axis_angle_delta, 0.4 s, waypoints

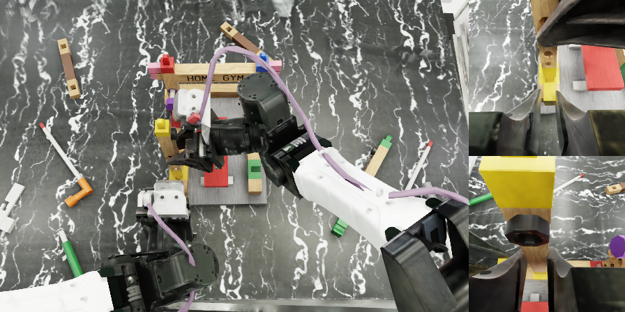R 298 77 156, -6 96 -26, 100 6 0, 20. L 241 74 103, 96 6 -26, 6 -100 0, 12. Camera 61 -27 803, 34 0 -94, 4 -100 2

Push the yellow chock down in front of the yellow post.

right position: -0.1 -0.1 -0.6; rotation: -0.53 0.79 -0.31 1.6; gripper: 0.7
left position: 0.1 0.0 0.1; rotation: -0.66 -0.45 0.60 0.2; gripper: 0.0
